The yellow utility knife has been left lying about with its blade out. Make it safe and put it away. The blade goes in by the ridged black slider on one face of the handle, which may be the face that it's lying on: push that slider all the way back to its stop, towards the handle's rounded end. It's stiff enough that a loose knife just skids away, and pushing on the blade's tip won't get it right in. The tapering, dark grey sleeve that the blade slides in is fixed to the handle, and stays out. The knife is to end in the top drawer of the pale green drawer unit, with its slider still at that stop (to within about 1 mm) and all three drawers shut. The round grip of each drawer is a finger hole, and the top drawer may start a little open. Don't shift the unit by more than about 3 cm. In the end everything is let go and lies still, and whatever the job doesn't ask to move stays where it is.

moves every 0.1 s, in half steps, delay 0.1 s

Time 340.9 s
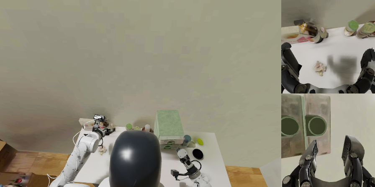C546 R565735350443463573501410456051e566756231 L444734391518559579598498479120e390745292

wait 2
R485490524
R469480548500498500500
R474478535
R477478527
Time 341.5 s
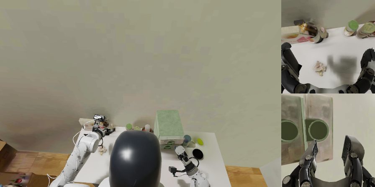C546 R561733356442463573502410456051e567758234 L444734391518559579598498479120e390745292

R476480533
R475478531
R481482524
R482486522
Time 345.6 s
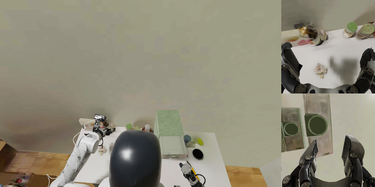C546 R569738328444463575509408462051e568739211 L447731391522552582596504472115e389744290

R548544494465512514500 L536480496524524513493e469480477
R546544495465514514500 L534482496524524515490
R546544495465514512500 L536480494526526513493
R546542495467512512500 L534480494526526513490
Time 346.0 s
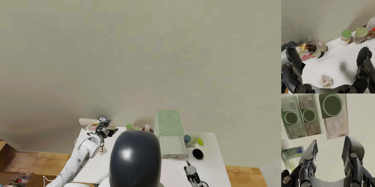C546 R578748327455479587517403485051e568732207 L455726390534539586588519456104e385742286

R546540495467512514500 L532480496526524513493
R544542495465512514500 L532478498526524513489
R541540493467512512500 L534482496526524513492
R538536496467512512500 L534484496526524513490
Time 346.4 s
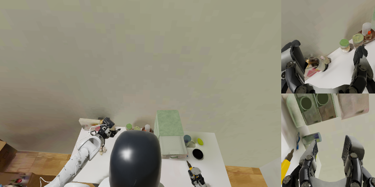C546 R588757326465497594527404507051e569727204 L462720389547524585576537447091e382739284

R536534496467514514500 L536486494524524513494
R532530496469514514500 L534484494524524515491
R530530496467514514500e515468490 L536482494526524515493
R526526497467514512500e515470492 L534482494526524513491
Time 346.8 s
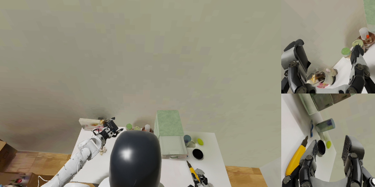C546 R595764325475517595540412526051e571722202 L470716387560514579562555444081e380737284

R522526495469512512500 L535484492526524513494
R520524496469514514500 L535486492526524513492
R520522498469516514500 L537486490526526513494
R516518498469516512500 L535486490526524513492
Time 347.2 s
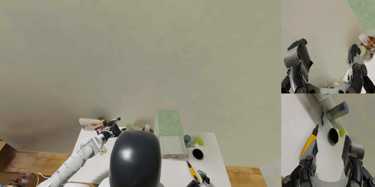C546 R599771323483537591553426540051e573718201 L478713384573505568545571446072e378735287

R514518498471514511500 L535486490526524513494
R512514501471514511505 L539486487526524513493
R512514501471516511505e507520509 L537486488526524513495
R508508503473516511505e514520512 L538488483526526513493
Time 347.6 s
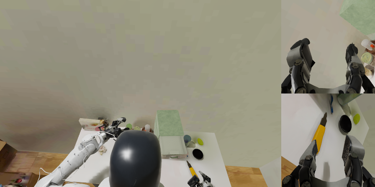C546 R602776321488557582565443549054e575719202 L485710381584501555529584455063e378733293

R507508505471518511500 L538488483526524515495
R504508504471516511500 L538488483526524513494
R503506506473516511500e559488519 L540488481526524513495
R504506504473516511500e571476522 L540490481526524513494
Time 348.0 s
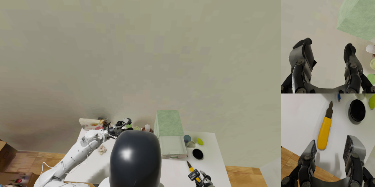C546 R603778321493572569578461549056e582721206 L493709376592501539512594469056e380731300

R500512498469514512500 L540488481526526513500
R504512500469516512506 L540488481526526513494
R502510502471516511506 L540486481526524513495
R504504504485508506500 L525492489515514506500
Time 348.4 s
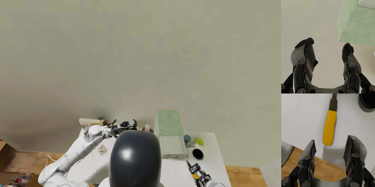C546 R603781320492586551587481545061e594718211 L501707372598504521499599487049e383728308

R504502504486508504500 L521492491513512505500
R504506500481512506500 L525494489517516508500
R502504504483508506500 L525490487517516508500
R504502504490504503500 L515494494508508503500
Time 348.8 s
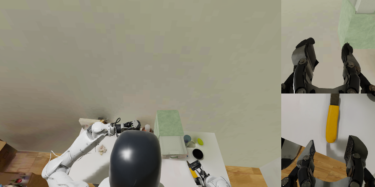C546 R603783319491591541591491541062e602717217 L505706370599508512493600497049e385727314

R504500504492506503500 L511496495508506503493
R504502502490508503500 L513498494509508505493
R504502504492504503500 L513494494508508503495
R502502502492504503500 L513496494508508503500
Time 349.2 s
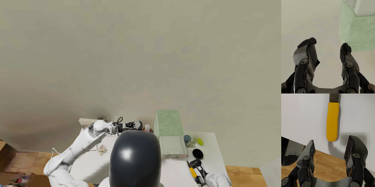C546 R603783319490593535592495538062e606717221 L507706369599509508490599503042e387725317

R502502500492506503500 L511496493508508503500
R500502502492504503500 L511496495506508503500
R502504502492504503500 L511496495506506503500
Re513486511 L506498497
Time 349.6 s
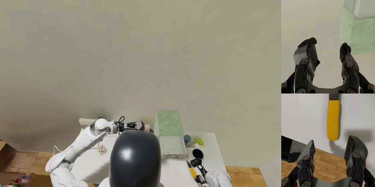C546 R603784319489595530594500535062e609716224 L509705368599512503488599509042e388724319

Re506488503
hold
hold
hold
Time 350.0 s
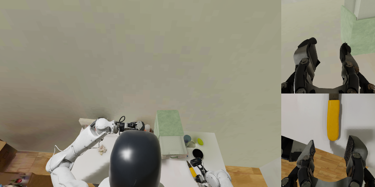C546 R603784319489595530594500534062e610715225 L509705367599512503488599510042e389724320

R504524502
R506546503
R504550500
R500528500
R498522500500498500496
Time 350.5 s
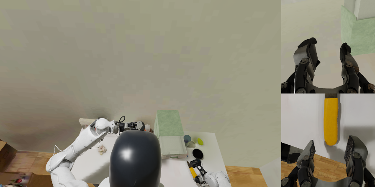C546 R605792320489595530594500534062e611715226 L509705367599512503488599510042e389724320

R498524502
R500526498
R500520500
R498516500
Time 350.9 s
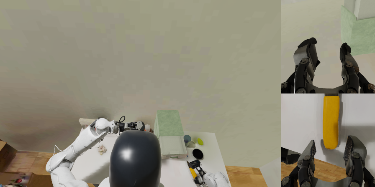C546 R605796320489595530594500535059e611715227 L509705367599512503488599510042e389724320

R498510502
R498510500
R500512500
R498514500
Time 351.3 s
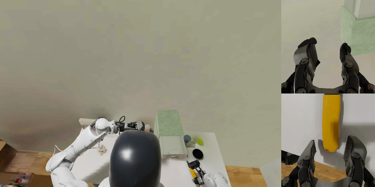C546 R605798320489595530594500535059e612715228 L509705367599512503488599510042e389724320

R498512502
R498506502500500502460
R500502500500500502460
R500500500500500500460
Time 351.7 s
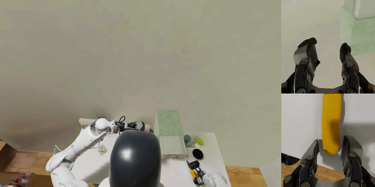C546 R605800320489595530594500535032e612715228 L509705367599512503488599510042e389724320

R500502500500500500468
R500502500500500500468
R498502498500500500468
hold
hold
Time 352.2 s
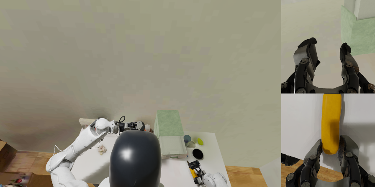C546 R605800320489595530594500535032e612715228 L509705367599512503488599510042e389724320

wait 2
R498472504
R497442508
R498434516
R499438526
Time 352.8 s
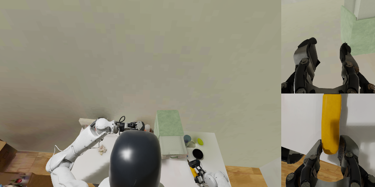C546 R604792321488595529594501535032e612715229 L509705367599512503488599510042e389724320

R500438534
R503436542
R504438548504496498490
R504440554
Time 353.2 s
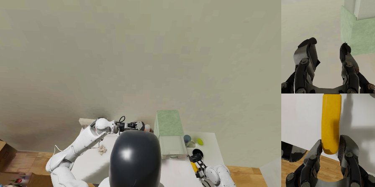C546 R604779329488595529593501536032e616713234 L509705367599512503488599510042e389724320

R507442558
R506462538e522474534
R506460538504498500490e520470534
R505454542
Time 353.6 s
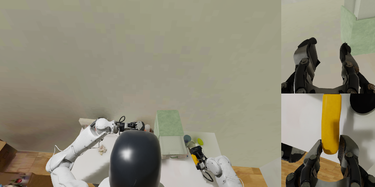C546 R605772336487595530593501536032e620710242 L509705367599512503488599510042e389724320

R506444554502496498490
R504462538
R504462538 L524500501
R503452544 L546498501
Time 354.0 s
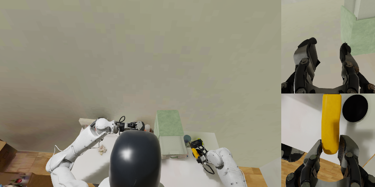C546 R605764344487595529593501538032e624706250 L511705368599512503488599510042e390724321

R505440558504498500490 L556498499
R504460538 L534498500
R502460534502496500490 L534500500
R499448540 L547500503
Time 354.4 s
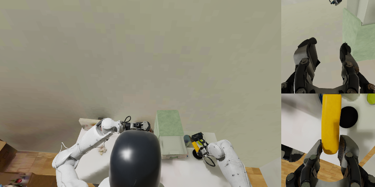C546 R606756351486595529592501539032e626702258 L519705368599512503488599510042e396725325

R500434552504494500490 L556500499
R502458534 L534498500
R497454529504494500490 L534498500
R491442529502490502490 L547500503
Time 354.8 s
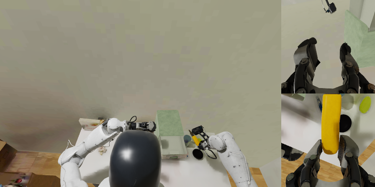C546 R605745359485594530590501544032e626696267 L530705368599511503488599510042e404726330

R490426537504488502490 L556500499
R497452525504492500490 L534500500
R489450513504488500490 L534500500
R482438504504482502490 L547500503
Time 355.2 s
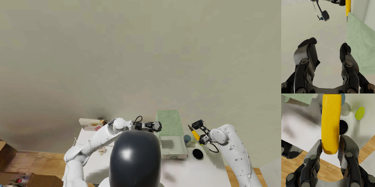C546 R604736363482594529587501550032e626692271 L537705368599511503488599510042e410726333

R477422511506478503490 L558498499
R476426499506476503490 L561498501
R476424487508474501490 L563500501
R480434484508478501490 L554500500
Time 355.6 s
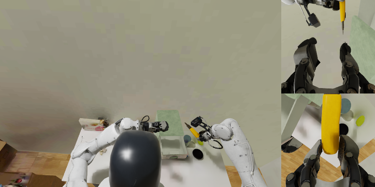C546 R598722362474592528576502565032e625684272 L549704368599512503488599510042e419725336

R480436484506478501490 L555500502
R478440482504476502490 L555498504
R482444486506480499490 L550498500
R489464489504488500490 L532498500
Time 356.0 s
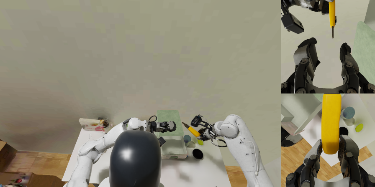C546 R594711358468591526564501577032e624676270 L560704368599512503488599510042e428723338

R496484496 L528500501
R500496500 L529500503
Re489468489 L526500501
Re486460486 L520498502
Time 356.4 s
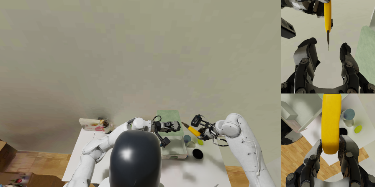C546 R593710358467591526562501578032e623672269 L565704368599512503488599510042e433722339

R504496498 L518498502
L516498500
R496496502e485466490 L514500500
R498496500e480454488 L512500501
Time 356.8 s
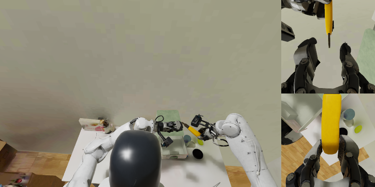C546 R593710358467591526562500578032e621668267 L568704368599512503488599510042e436721339

R504496498 L512500501
L510498501
L506498501
Re487474491
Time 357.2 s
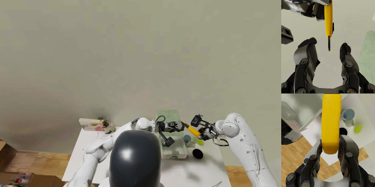C546 R593709358468591526563500578032e619664266 L570704368599512503488599510042e438721339

Re489476493
hold
hold
hold
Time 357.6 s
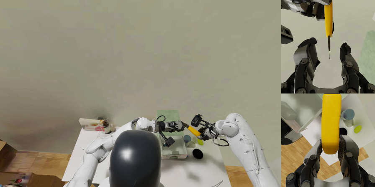C546 R593709358468591526563500578032e618662266 L570704368599512503488599510042e438721339

L517502506500500498490
L531504510500500498490
L533506508498500500493
L527504505
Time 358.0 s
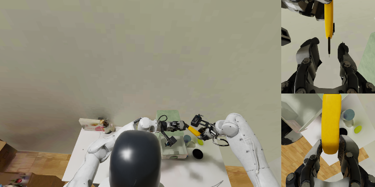C546 R593709358468591526562500578032e618661266 L575704370599511503489599509033e442720339

L517502504
L512502503500500500487
L512502501500500500487
L514502498500502500492
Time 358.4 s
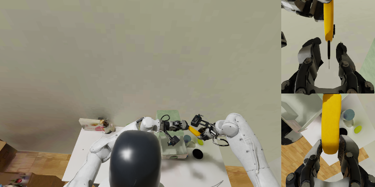C546 R593709358468591526562500578032e618661266 L578705370599511503489599509021e445719339

L514500500
L512502501
L512502501
L508502501
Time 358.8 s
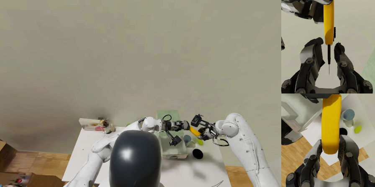C546 R593709358468591526562500578032e618661266 L581705371599511503489599509020e447718339

L504500500
hold
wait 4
L507502493
L516502486
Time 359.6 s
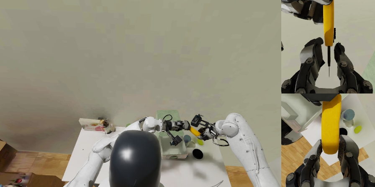C546 R593709358468591526562500578032e618661266 L582705370599511502489599509020e449717339

L522504481
L522506483
L520506482
L518504484
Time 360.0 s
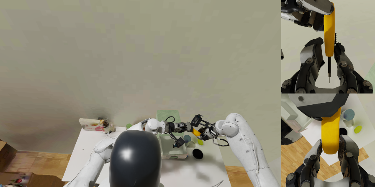C546 R593709358468591526563500578032e618661266 L586706367599511503489599510020e451718338

L514504486
L509502491
L507502493
L509502491
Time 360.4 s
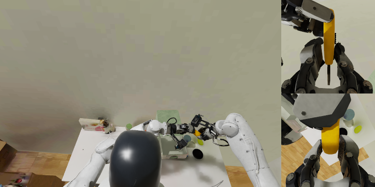C546 R594709358468591526563500578032e618661266 L587706366599511503489599509020e453718338

L513504488
L514504484e502492504
R496498500 L512502484e500490504
R492498501 L508500485
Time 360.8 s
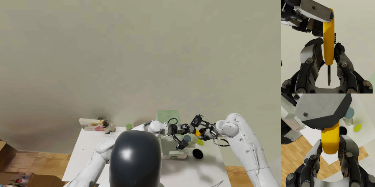C546 R595710358469592525563500578032e618661266 L589707366599511504489599509020e453717338

R490496501 L504498485
R490496501 L504498485
R490496501 L504498485
R490496501 L504498485
R490498501 L504498485
R490498501 L504498485
R490498501 L504498485
R490496501 L504498485
R490496501 L504498485
R490498501 L504498485
R490498501 L504498485
R490498501 L504498485
R490498501 L499498490500502498524
R490498501 L493496493500502498524
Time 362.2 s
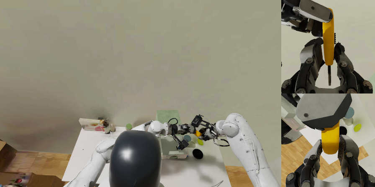C546 R595710357469592525563500578032e618661266 L589706366599510504489599510028e452717339

R492496503 L465496494500502500515
Re487478495 L438494501
Re485474496 L440494507
R506502499 L442494503
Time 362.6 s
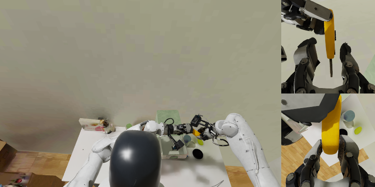C546 R593709358468591526562500578032e617659265 L580705365599511503489599510042e445718339

R502500500 L434494502
L434496506
L434496504
L430498502
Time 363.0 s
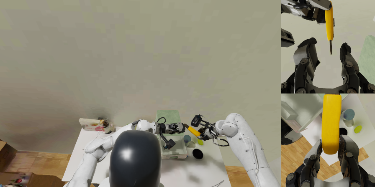C546 R593709358468591526562500578032e616658265 L566704365599510503489599510042e431720339

Re490484497 L426498507e431500496
R492504499505494495490e495494491 L426500507e431496492
R486508498513488488490 L426500505
R478510499515482488490 L426500505
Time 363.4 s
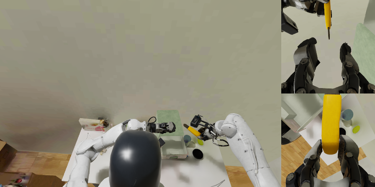C546 R593710358471591529559494580032e616658264 L553705366599511503489599510042e420721338

R475510497513482490490 L426498505
R475508497513482490490 L426498505
R476508499515482488490 L426498505
R476508499515482488490 L426500507
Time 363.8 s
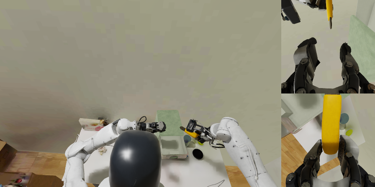C546 R589712358475591534548481586032e619664261 L538704367599511503489599510042e407721334

R473508497515482488490 L426500507
R473508497515482488490 L426500507
R473508497513482490490 L426498507
R475510497511480491490 L426498505
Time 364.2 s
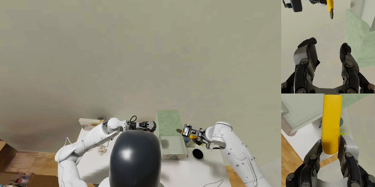C546 R585714358479589541535468588032e622670260 L523704368599511503489599510042e396719328

R475512495509480489490 L426500505
R473512495507478489490 L426500507
R473510495507476489490e509526511 L426500507
R473512497505478491490e507526511 L426500507
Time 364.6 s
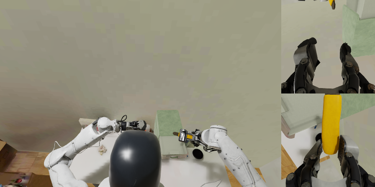C546 R581716358480588544519460590032e623675261 L508704369599510503489599510042e386717321

R473514497503478492490 L426500505
R475514495501476490490 L428500506
R477514495499478490490 L434500506
R483510496499486494490 L454500505
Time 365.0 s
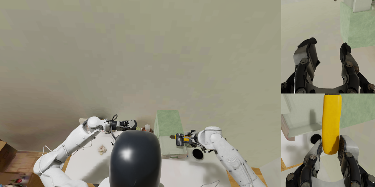C546 R577718358480588543502457590032e623675263 L494704370599510502490599510042e378714315

R479514494497480492490 L478500505
R469518494495468489490 L494500503
R483516492493480491490e452388488
R493518489493480489490e447402496
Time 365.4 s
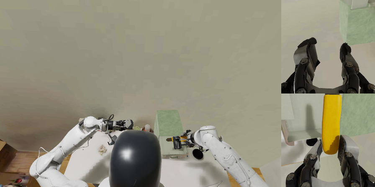C546 R572719357478590538486458590032e619664263 L492704370599511503489599510042e376712312

R489514493495478489490
R489516491493482489490
R491510495493490495490e471460509
R491508495496490496490e475466507
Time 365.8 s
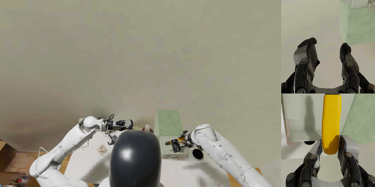C546 R570721357478592533472461588032e613653264 L492704370599510503489599510042e376712312

R493510495495488495490
R491512493495488495490
R489510495495488495490
R487510495495486495490e475472513
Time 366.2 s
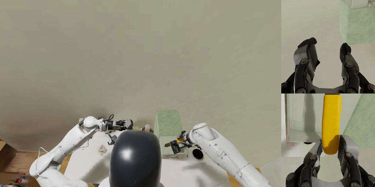C546 R568722357479593530463464586032e609649266 L492704370599510503489599510042e376712312

R492508497496492496490e471468507
R500506496
R504506496
R502504496
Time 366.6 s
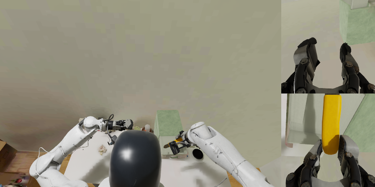C546 R567722357480594529460465585032e607645267 L492704370599510503489599510042e376712312

R502504496
R502504496
R502502496
hold
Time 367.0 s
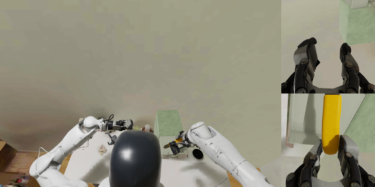C546 R567723357479594528460466585032e606645268 L492704370599510503489599510042e376712312

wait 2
R500522498489500495490
R502544496481502490490
R500552496477502489490e445458561
R502544498481500490490e440458555
